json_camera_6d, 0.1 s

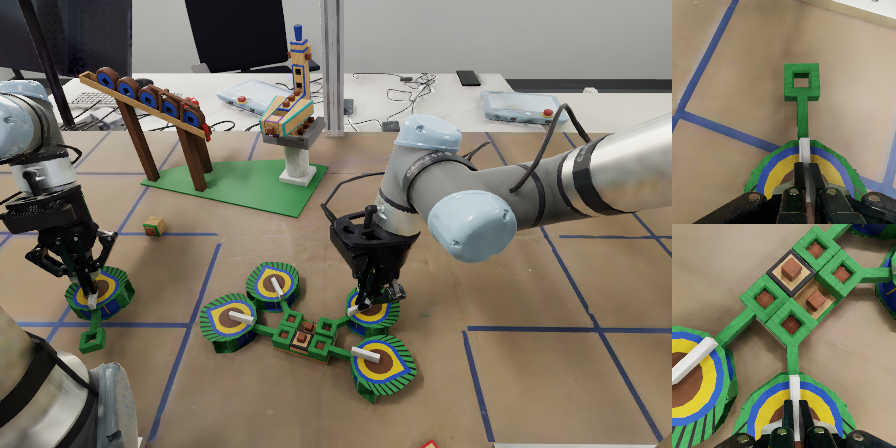R 47 132 642, -23 79 57, -46 -61 65, 6. L -415 105 637, 14 94 32, -94 23 -25, 6. Camera 587, -1 -75 -67
{"right": {"position": [0.047, 0.132, 0.642], "rotation": [-0.856, 0.118, -0.503, -0.464, -0.605, 0.647], "gripper": 0.006}, "left": {"position": [-0.415, 0.105, 0.637], "rotation": [0.304, 0.267, -0.915, -0.942, 0.226, -0.247], "gripper": 0.006}}

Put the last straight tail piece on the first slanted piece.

{"right": {"position": [0.047, 0.135, 0.642], "rotation": [-0.856, 0.117, -0.503, -0.463, -0.603, 0.649], "gripper": 0.000}, "left": {"position": [-0.415, 0.105, 0.637], "rotation": [0.303, 0.267, -0.915, -0.943, 0.226, -0.246], "gripper": 0.000}}
